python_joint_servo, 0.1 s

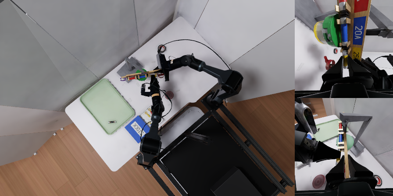R joints 13 92 -67 48 38 -77, 387 -102 234, 42 61 -67, 86 -51 7, 9. L joints -53 109 -60 -39 -33 -56, 373 -67 205, 80 -52 -31, 20 -24 95, 12. Camera 179 144 1284, 10 -9 -99, -65 -76 0
right.servo_j([0.233, 1.613, -1.175, 0.836, 0.664, -1.342])
right.gripper.move(0.009)
left.servo_j([-0.918, 1.907, -1.053, -0.682, -0.571, -0.972])
left.gripper.move(0.012)

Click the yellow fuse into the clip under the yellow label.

right.servo_j([0.240, 1.609, -1.168, 0.841, 0.678, -1.295])
right.gripper.move(0.000)
left.servo_j([-0.905, 1.915, -1.056, -0.696, -0.592, -0.983])
left.gripper.move(0.000)
